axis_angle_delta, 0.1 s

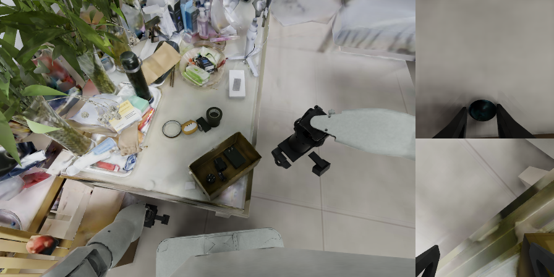R 391 -242 519, 0 0 -100, -50 87 -1, 89. L 299 325 12, 0 0 -100, -95 30 0, 30. Base. Head -6 63. Camera 162 52 1158, 44 -5 -90, -10 -100 1

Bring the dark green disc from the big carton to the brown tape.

right position: 0.0 0.0 0.0; rotation: 0.63 0.33 0.71 0.1; gripper: 9.0
left position: 0.0 0.0 -0.1; gripper: 2.6
base: 0.0 0.0 0.0
